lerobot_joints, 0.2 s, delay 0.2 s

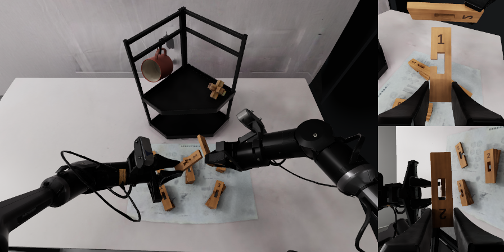R joints 19 79 -58 57 58 -8, 239 -50 240, 15 77 -62, 12 -63 -76, 24. L joints -16 85 -30 80 -54 -56, 243 46 173, 26 -89 -38, -94 -32 9, 24. Camera 10 2 715, 57 2 -82, 2 -100 -1
{"right_j1.pos": 18.6, "right_j2.pos": 78.7, "right_j3.pos": -57.9, "right_j4.pos": 56.9, "right_j5.pos": 58.3, "right_j6.pos": -7.7, "right_grip.pos": 24, "left_j1.pos": -16.1, "left_j2.pos": 84.7, "left_j3.pos": -29.7, "left_j4.pos": 80.2, "left_j5.pos": -54.4, "left_j6.pos": -55.8, "left_grip.pos": 24}

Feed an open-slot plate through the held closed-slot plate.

{"right_j1.pos": 18.6, "right_j2.pos": 78.7, "right_j3.pos": -57.9, "right_j4.pos": 56.9, "right_j5.pos": 58.3, "right_j6.pos": -7.7, "right_grip.pos": 12, "left_j1.pos": -16.2, "left_j2.pos": 84.5, "left_j3.pos": -30.2, "left_j4.pos": 79.5, "left_j5.pos": -54.5, "left_j6.pos": -56.4, "left_grip.pos": 12}
